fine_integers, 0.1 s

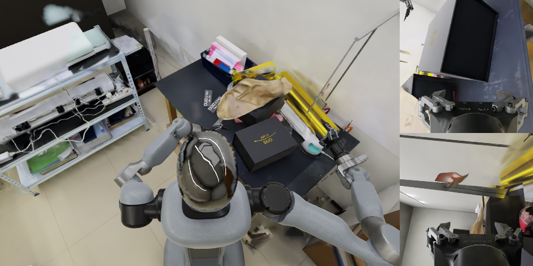R 403 -581 277, 96 28 0, 2 -10 -100, 90. L 474 -153 78, 9 -86 -51, -37 44 -82, 102. Camera -198 20 1214, 53 -2 -85, -4 -100 -1
40310,-58095,27669,-13916,9438,-10738,8951,47418,-15257,7776,5696,-25742,14972,10180

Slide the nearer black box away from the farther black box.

40290,-58103,27648,-13927,9439,-10722,9032,47759,-16663,7579,5260,-25950,14804,10180
